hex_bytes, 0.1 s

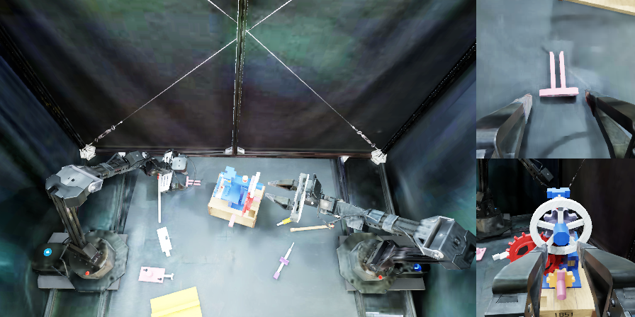R 131 979 392, -96 -1 28, 28 0 96, 31. L -169 1211 517, 61 79 -1, -2 -1 -100, 59. Camera 1231, 3 89 45, 100 -3 0

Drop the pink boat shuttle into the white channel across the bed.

8008008008008008007437F880C8227FC7F67FD000
